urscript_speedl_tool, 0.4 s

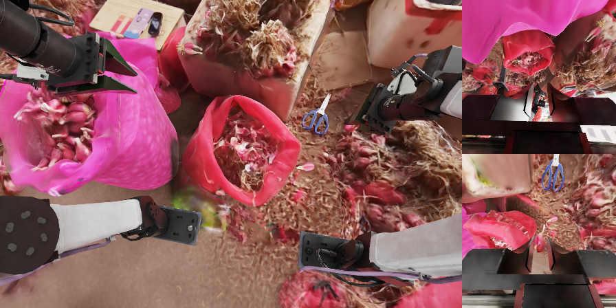R 293 561 242, -21 89 40, 85 37 -37, 29. L -228 333 243, 16 97 16, 0 -16 99, 31. Camera 871, -8 96 27, 100 8 0

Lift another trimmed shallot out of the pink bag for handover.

speedl(in_tool([-0.041, 0.048, 0.130, -0.35, 0.09, 0.02]), a=5) # right
rq_move(255) # right
speedl(in_tool([0.097, 0.007, 0.000, -0.05, 0.17, -0.16]), a=5) # left
rq_move(162) # left
